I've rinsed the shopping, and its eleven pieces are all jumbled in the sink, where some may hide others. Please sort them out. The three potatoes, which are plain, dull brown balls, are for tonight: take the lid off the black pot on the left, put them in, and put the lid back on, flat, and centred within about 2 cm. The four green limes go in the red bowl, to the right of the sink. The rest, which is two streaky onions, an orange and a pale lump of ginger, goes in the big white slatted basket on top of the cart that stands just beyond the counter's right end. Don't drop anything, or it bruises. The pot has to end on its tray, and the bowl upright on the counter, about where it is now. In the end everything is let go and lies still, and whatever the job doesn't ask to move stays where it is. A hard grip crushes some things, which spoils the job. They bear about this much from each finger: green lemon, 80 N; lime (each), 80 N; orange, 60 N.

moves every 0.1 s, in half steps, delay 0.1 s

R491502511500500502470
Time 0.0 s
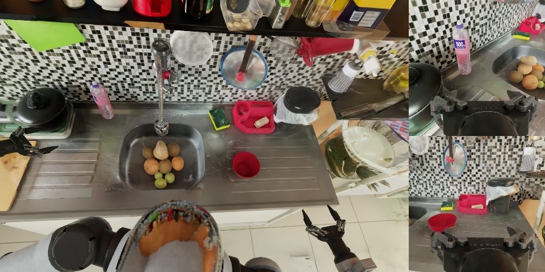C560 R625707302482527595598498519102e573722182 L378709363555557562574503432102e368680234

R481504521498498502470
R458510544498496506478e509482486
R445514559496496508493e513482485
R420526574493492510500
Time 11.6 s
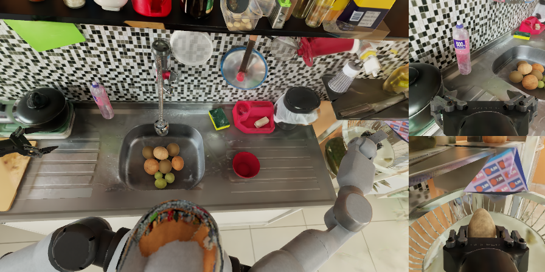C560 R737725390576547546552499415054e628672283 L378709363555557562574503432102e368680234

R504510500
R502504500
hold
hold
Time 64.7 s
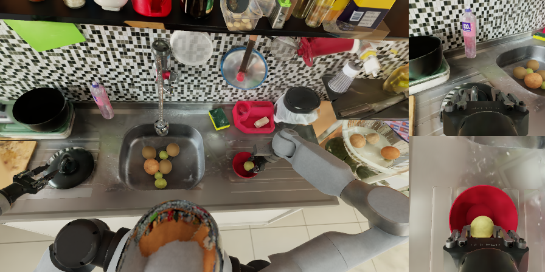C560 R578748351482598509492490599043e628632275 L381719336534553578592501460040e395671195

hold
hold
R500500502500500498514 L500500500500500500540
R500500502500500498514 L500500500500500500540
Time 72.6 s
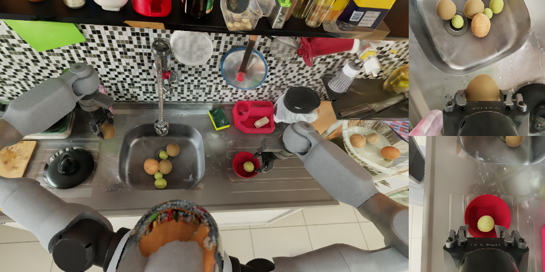C560 R578725345482598509492490599056e631627263 L419728380505600493466496406066e373640308

L375426521501474520490
L379432518501474518490
L377434524503474520490
L377434528505474520490e536436498
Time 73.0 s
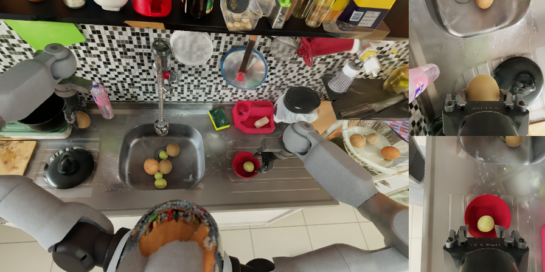C560 R578725345482598509492490599056e631627263 L395714384493600494483492402066e377622304

L376442532505474518490
L372448535507474520490
L370464533507474520490
L370474533505476518490e536486536
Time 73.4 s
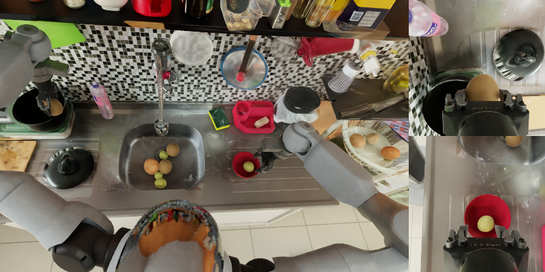C560 R578725345482598509492490599056e631627263 L370704390481598495501495400066e383615306

L373492531505476518490e538494544
L375500528507476520490
L399530521505482514490
L419554518505486510490
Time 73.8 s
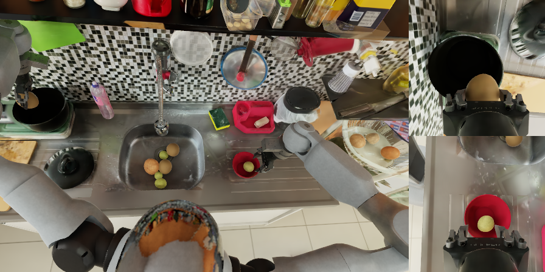C560 R578725345482598509492490599056e631627263 L345704396470595494517499401066e388616314

L454572508502492506490e510528532
L482576503e509520524
L494570498
L502570498
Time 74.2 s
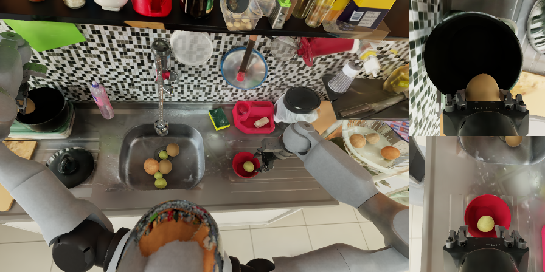C560 R578725345482598509492490599056e631627263 L336718398467594494522502402066e389622320

L502564498
L502556500
L502544500
L502536500
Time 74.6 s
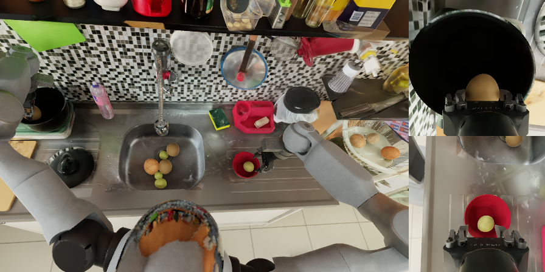C560 R578725345482598509492490599056e631627263 L336730397467594494522501402066e389626322

L502528500
L502522500
L500512500
L502504502
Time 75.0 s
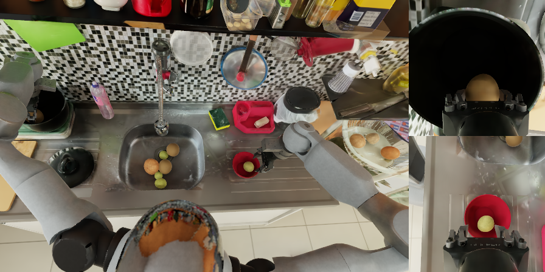C560 R578725345482598509492490599056e631627263 L336735397467594494522501402066e389629324

hold
hold
hold
R500500500500500500519 L500500502502498500514
R500500500500500500519 L500500500502498500514
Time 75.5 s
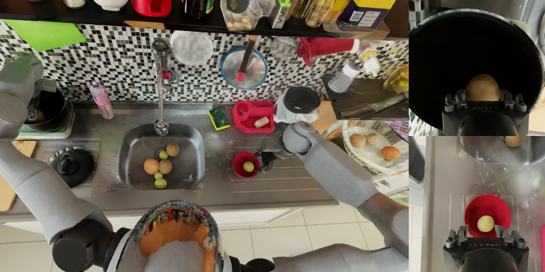C560 R578725345482598509492490599058e631627263 L337736397467594494522501402066e389629324

R500500500500500500513 L500500500500500500512
hold
hold
hold
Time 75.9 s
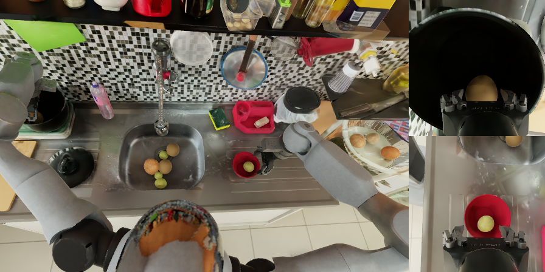C560 R578725345482598509492490599074e631627263 L337736397467594494522502403078e389629324

hold
R486504499500494500500 L502490500
R474508499500488498500 L504482500
R448514499502476498500 L504466502
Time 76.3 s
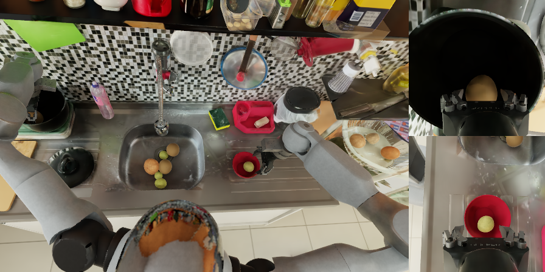C560 R577725345482598508490490599074e631627264 L337734398467594494522502403078e389628323

R430518500504470498500 L504458500
R406526495504460498500 L504442504
R388532494504452498500e472516576 L504432504
R373534491504446498500e464524586 L506424500
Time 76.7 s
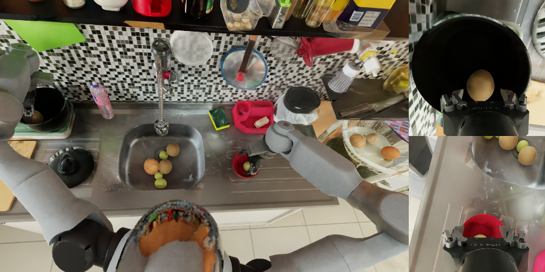C560 R563729345483598508467487594074e626626274 L338725398467594494522501403078e389624321

R365536487504446498500 L508420494
R365536487506446498500 L515436485e515452481
R365536485506446498500e439526593 L521450481e517452481
R367536481506448498500e435538590 L515468481
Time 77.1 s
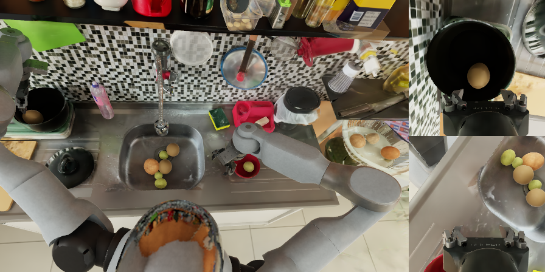C560 R538736344483598505435485574074e616629291 L340710396467594495522502403078e391616318

R363538477506450500500 L513480485
R365540479508450500500 L507492490
R369540477508450500500 L502496496
R375542474508454500500e419558568 Le518488509
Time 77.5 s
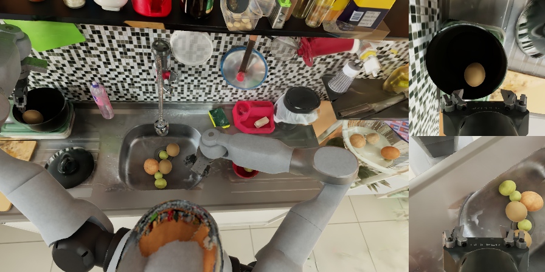C560 R512744341483598505413482545074e601635308 L343706394467594495522502403078e392612315

R379542474508458500500e423574560 Le523486511
R392538472504466502500 L496500498
R411530477506470502500 L496504496
R439520485504478502500e463548522 L500504498
